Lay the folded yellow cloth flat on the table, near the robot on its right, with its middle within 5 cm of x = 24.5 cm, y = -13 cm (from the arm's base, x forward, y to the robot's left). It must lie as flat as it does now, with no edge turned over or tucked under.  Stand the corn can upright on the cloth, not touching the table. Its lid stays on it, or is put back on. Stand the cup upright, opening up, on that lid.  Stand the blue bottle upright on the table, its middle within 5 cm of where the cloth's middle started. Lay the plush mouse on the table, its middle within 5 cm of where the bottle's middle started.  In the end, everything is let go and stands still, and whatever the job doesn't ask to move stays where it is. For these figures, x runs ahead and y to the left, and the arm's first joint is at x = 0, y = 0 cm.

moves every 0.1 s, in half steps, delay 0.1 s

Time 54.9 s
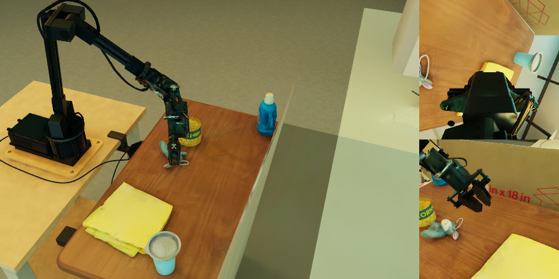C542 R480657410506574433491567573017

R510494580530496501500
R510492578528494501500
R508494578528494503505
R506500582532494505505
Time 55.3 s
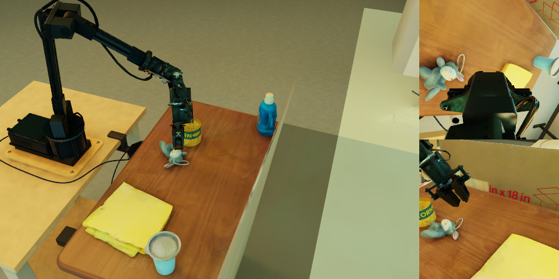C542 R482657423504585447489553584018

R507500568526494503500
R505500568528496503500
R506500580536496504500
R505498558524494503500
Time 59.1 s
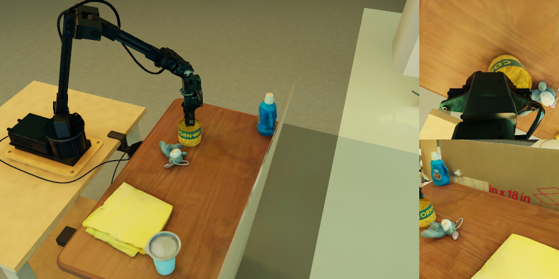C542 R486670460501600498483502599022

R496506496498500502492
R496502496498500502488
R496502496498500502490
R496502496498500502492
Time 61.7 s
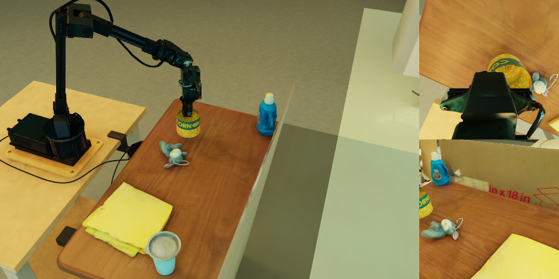C542 R484662459499600497482503598005

R475466439
R473472427502508502496
R480484453502508502496
R482492453502506502496
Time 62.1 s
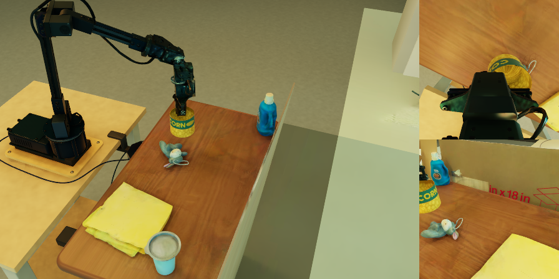C542 R481654449500600497482503598005

R473496441
R469496425504506502496
R477496445504508500496
R479500445504508500496
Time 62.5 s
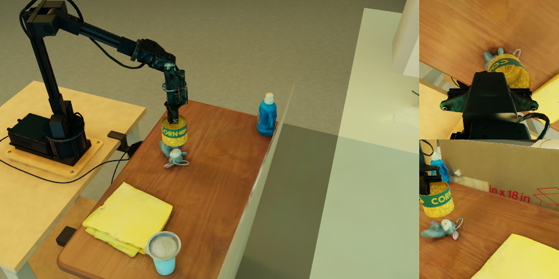C542 R477653439500600497481503598005

R477504439
R472506425504508498496
R481504445502508498496
R482508447502508498496
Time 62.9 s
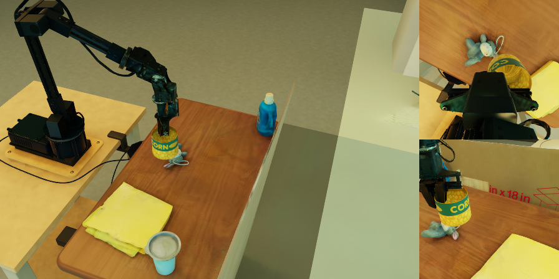C542 R472653427499600498481501598005

R477510439
R470512425502508498496
R479508445504510498496
R481510445504508498496
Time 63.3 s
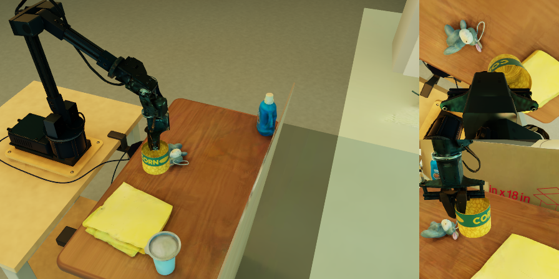C542 R467654416498600499480501598005

R481512437
R476516425502508500496
R483514443502508498496
R481520443502508500496
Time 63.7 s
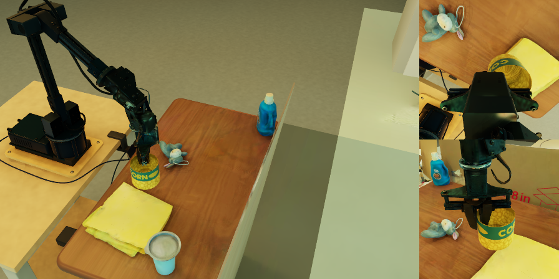C542 R463655405499600499480501598005

R479520435502506498496
R475522431502508498496
R479520445502508500496
R486530467504508500496
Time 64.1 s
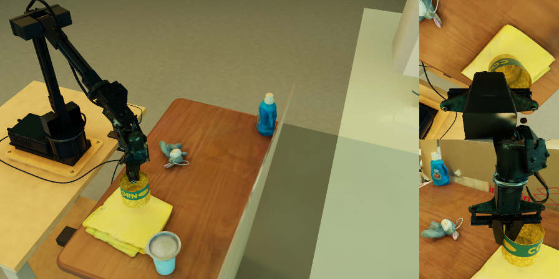C542 R459657395498600499481500598005

R491536480504504498496
R491538486
R492534490
R492530492504506502496
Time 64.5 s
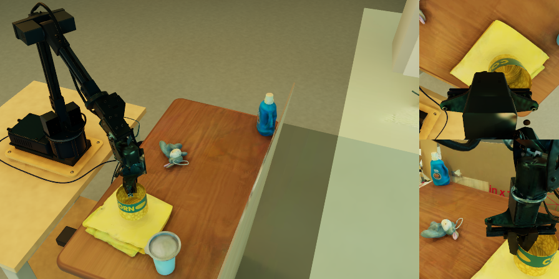C542 R458661390500600499481501598005

R494526494504506502496
R494526496
R496524496
R494526498
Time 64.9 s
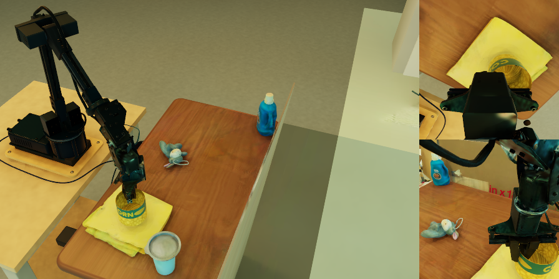C542 R457665389499600500482500598005

R496524498
R496516500502504500516
R496512500502504500516
R496510500502502498513
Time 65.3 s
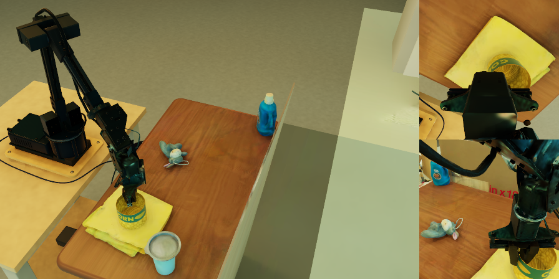C542 R457667389498600500482500598013

R496510498
R496508500
R498508500
R498508500
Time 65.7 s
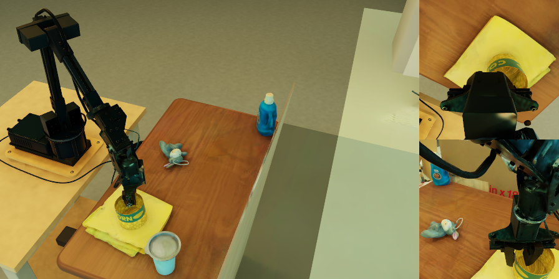C542 R457667389499600500482500598020

R498506500
hold
hold
hold
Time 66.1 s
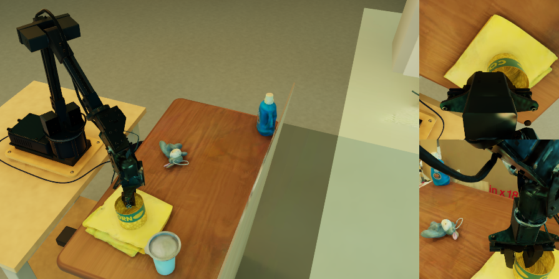C542 R457668389499600501483499599020

hold
R502472496498502500500
R502442494
R504432496486500499500
R512430489472500493500
R521450483466498492500
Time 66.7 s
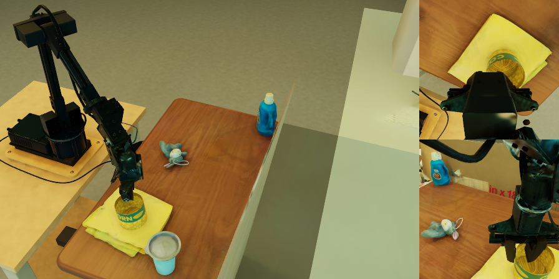C542 R456662389499600498485502599020

R537466476461498490500
R533484480460496492500
R524490491460496494500
R522490495462496494500
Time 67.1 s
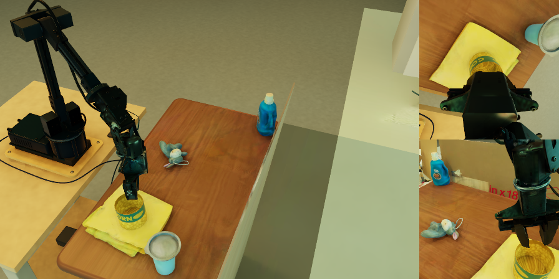C542 R460657384503596472488528595020

R522492495464496494500
R526496491464494494500
R526502491464494496500
R528502491464496498496
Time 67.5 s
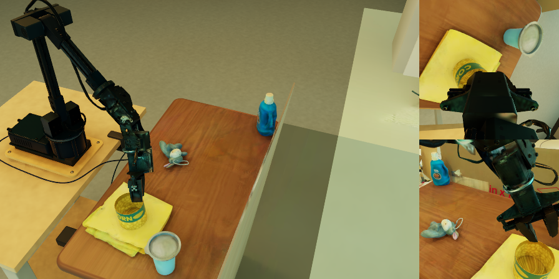C542 R464656381506585448491553584020

R530498491464494496500
R528504491464494498500
R526504491464496500500
R524504491464498500500
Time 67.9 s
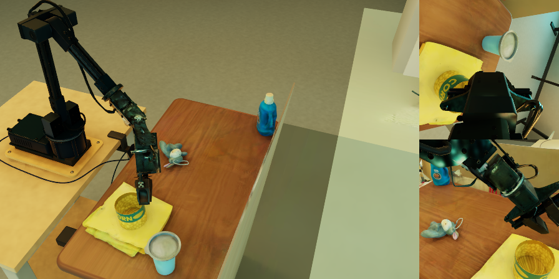C542 R468655378510568427494574567017

R524502491462498500500
R522504493462498500500
R522504493462496500500
R524502493462496498500
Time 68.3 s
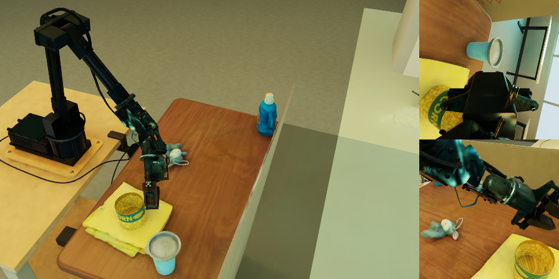C542 R472655375510546412497589546017

R528500491460498496500
R530508489462498496500
R528516491466498498500
R526514495476496497500
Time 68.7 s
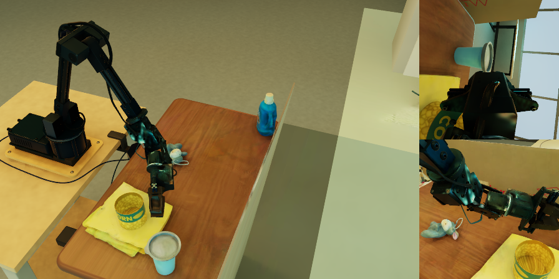C542 R474657373509523403499597523017

R518512501476496497500
R516506503472496495500
R514508503478496497500
R514506499486496499500
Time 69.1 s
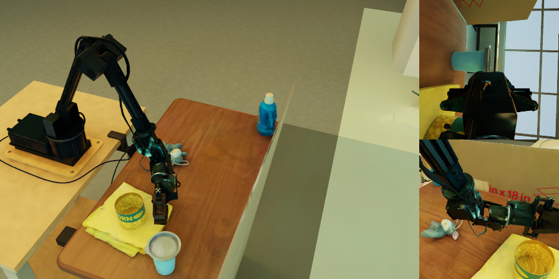C542 R475661371509507401500600507017

R514500493492496496500
R510498492492498496500
R508494492492498496500
R508492494494498496500
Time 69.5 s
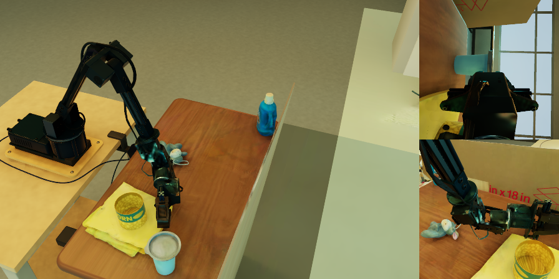C542 R477662371510504401500600504017

R504490496
R506492500
R506490498
R506490500
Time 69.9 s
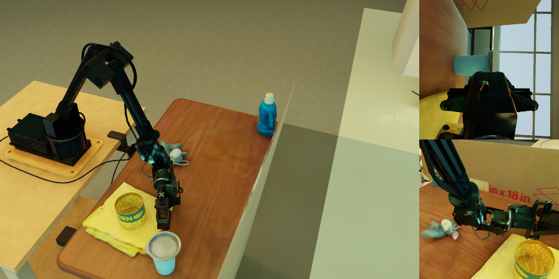C542 R477662371510503401500600503017

R504494500
R504496500
hold
hold
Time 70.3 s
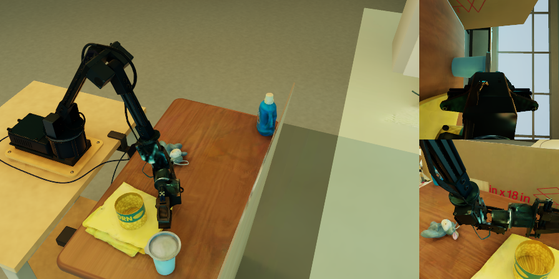C542 R477662370511502401501600502017

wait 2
R500500490502500502500
R501502484
R501500480
R499504482
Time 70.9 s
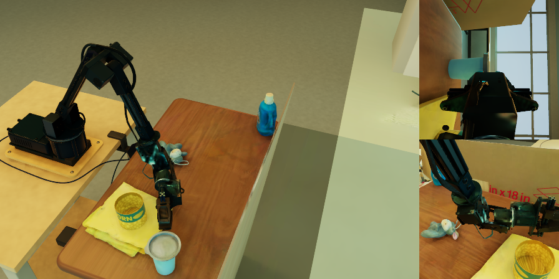C542 R478661369510500401502600500017

R499504486
R500506490
R500506492
R502504494
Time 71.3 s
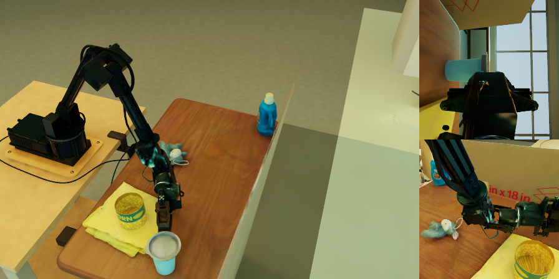C542 R478660367510500401503600500017

R502506496504498504494
R500506496504498504494
R500506498504500504492
R500504500502500504493
